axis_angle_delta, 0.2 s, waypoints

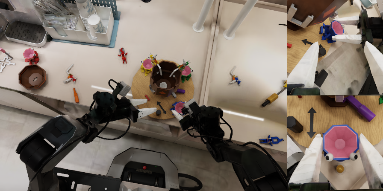R 386 -87 66, 55 54 -64, 70 -71 0, 50. L 354 42 148, 41 -84 -35, -52 -53 67, 69. Camera 164 24 935, 27 5 -96, 17 -99 0

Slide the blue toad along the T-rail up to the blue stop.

right position: 0.6 0.5 -0.1; rotation: -0.58 0.78 -0.23 0.3; gripper: 0.6
left position: 0.0 0.0 0.0; gripper: 7.0
